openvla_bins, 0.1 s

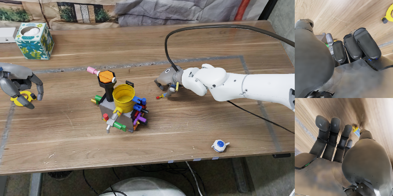R 75 -25 1034, -31 63 71, -40 -77 50, 31, tips -72 143 235, -73 186 233, -92 134 186, -105 129 163, -107 127 139. L -362 13 787, 16 86 49, 13 -51 85, 36, tips -73 138 220, -72 185 220, -36 153 135, -15 153 131, 1 157 123. Camera 876, 0 -55 -84

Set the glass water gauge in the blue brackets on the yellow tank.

128 129 130 128 128 128 81 128 128 128 128 128 128 128 128 128 128 128 128 128 128 128 128 128 128 128 128 128 104 128 128 128 128 128 128 128 128 128 128 128 128 128 128 128
